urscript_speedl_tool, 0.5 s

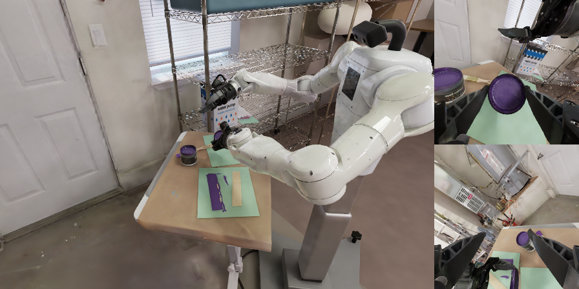R -59 437 981, -73 26 -63, -29 71 64, 84. L 22 548 910, -29 40 87, 84 -32 43, 71. Camera 666, 0 54 84, 100 0 0

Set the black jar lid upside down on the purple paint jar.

speedl(in_tool([-0.071, -0.051, 0.016, 0.26, -0.19, 0.60]), a=5) # right
rq_move(0) # right
speedl(in_tool([0.052, -0.014, -0.082, -0.32, 0.61, -0.14]), a=5) # left
rq_move(89) # left
